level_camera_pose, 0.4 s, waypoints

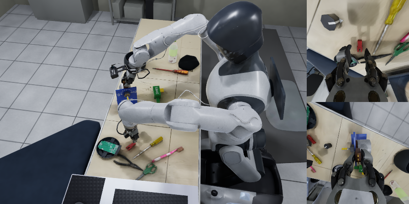R -155 933 932, -39 92 -5, -24 -5 97, 15. L -107 1061 646, -1 100 3, 68 3 -73, 36. Camera 1122, 1 76 65, 100 -1 0
R461733483461592495476495597015 L473765411499600503568503427036

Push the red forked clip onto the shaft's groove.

R462734483461592495476495597000 L473777410501600501568500427036
